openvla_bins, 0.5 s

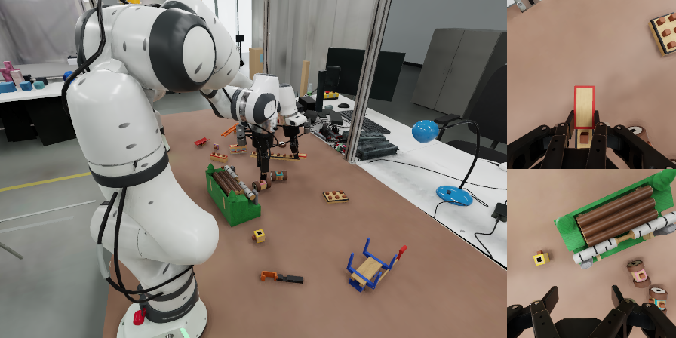R 31 13 948, -2 85 52, -12 -52 84, 84. L 219 -74 1283, 26 85 46, -19 51 -84, 31. Camera 716, 0 -85 -53

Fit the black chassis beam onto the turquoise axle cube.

128 128 128 128 128 128 243 117 133 114 128 189 166 0
